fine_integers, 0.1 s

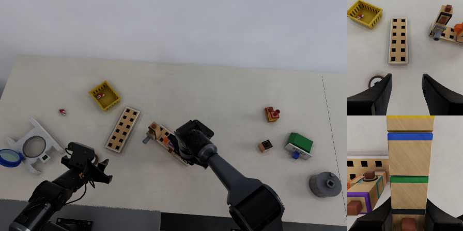R 281 -76 99, 0 0 -100, -59 -80 0, 31. L 235 217 161, 58 -20 -79, -33 -94 -1, 44. Camera 71 -36 966, 39 2 -92, 6 -100 0
28055,-7591,9936,29795,-9823,-12,3127,23451,21665,16059,28338,-4887,9806,4382

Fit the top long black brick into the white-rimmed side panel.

28127,-7770,9034,29840,-9708,120,0,23453,21679,16062,28345,-4894,9807,4404
